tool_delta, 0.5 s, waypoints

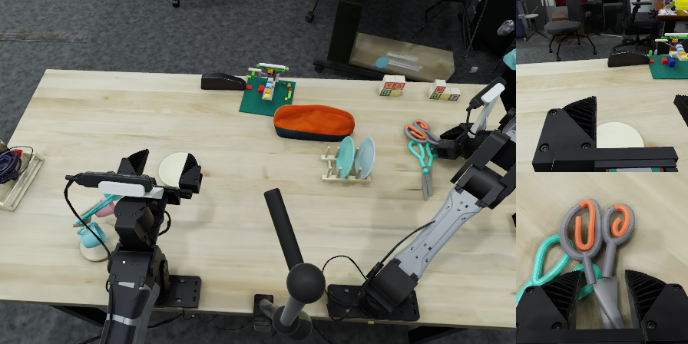R 524 849 638, -50 67 56, 75 1 66, 50. L -213 686 472, 9 3 100, 99 4 -9, 93. Camera 869, 0 85 53, 100 0 0

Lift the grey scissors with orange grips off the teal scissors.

R496497501499499501499 L500500500
